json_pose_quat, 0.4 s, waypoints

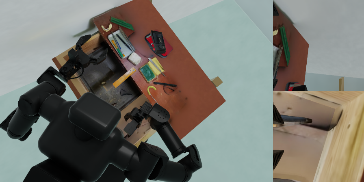R 83 -119 69, -37 6 -93, 12 99 2, 50. L 376 238 297, 95 -14 -28, -14 -99 -1, 108. Camera 159 -119 1539, 7 5 -100, 52 -85 0
{"right": {"position": [0.083, -0.119, 0.069], "rotation": [0.187, -0.058, -0.980, -0.019], "gripper": 0.050}, "left": {"position": [0.376, 0.238, 0.297], "rotation": [0.041, 0.797, -0.060, 0.599], "gripper": 0.108}}

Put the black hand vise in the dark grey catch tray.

{"right": {"position": [0.075, -0.155, 0.069], "rotation": [0.174, -0.023, -0.985, 0.000], "gripper": 0.056}}
